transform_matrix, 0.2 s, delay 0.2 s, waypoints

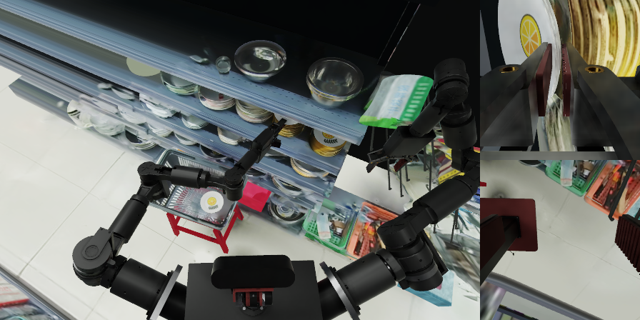R 322 -464 148, -2 1 -100, 1 -100 -1, 86. L 573 -152 101, 79 -55 -26, -21 15 -97, 8. Camera -95 13 962, 50 1 -86, -2 -100 -3
right matrix: 1.000 0.013 -0.017 0.322 0.013 -1.000 0.012 -0.464 -0.017 -0.012 -1.000 0.148; gripper: 0.086
left matrix: -0.574 -0.213 0.791 0.573 -0.819 0.148 -0.554 -0.152 0.000 -0.966 -0.259 0.101; gripper: 0.008

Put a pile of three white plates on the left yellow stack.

right matrix: 1.000 0.014 -0.018 0.322 0.014 -1.000 0.011 -0.464 -0.018 -0.011 -1.000 0.148
left matrix: -0.577 -0.207 0.790 0.573 -0.817 0.148 -0.558 -0.153 -0.002 -0.967 -0.255 0.106; gripper: 0.022
